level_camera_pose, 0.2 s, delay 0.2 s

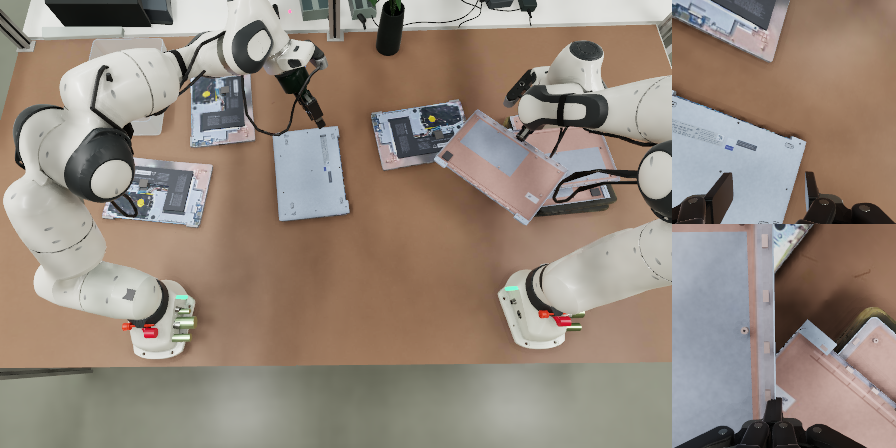R 543 1070 617, 1 100 -1, 65 0 76, 1. L -62 952 603, 38 85 -35, 40 -50 -77, 56. Camera 1221, -1 95 31, 100 1 0
R636768404501600499565500576001 L484738401538585465540450423056

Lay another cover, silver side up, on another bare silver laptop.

R621765405500600501557499582000 L492737402548579463543442431056
